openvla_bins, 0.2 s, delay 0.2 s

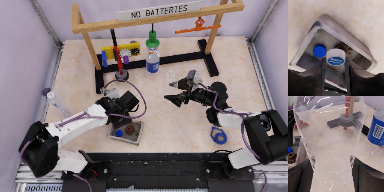R 109 -24 892, -93 -32 17, 36 -82 45, 59. L -97 117 945, -6 9 99, 91 -40 10, 29. Camera 960, -4 -49 -87

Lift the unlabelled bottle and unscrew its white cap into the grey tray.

128 128 128 128 128 128 53 128 128 128 127 129 128 0
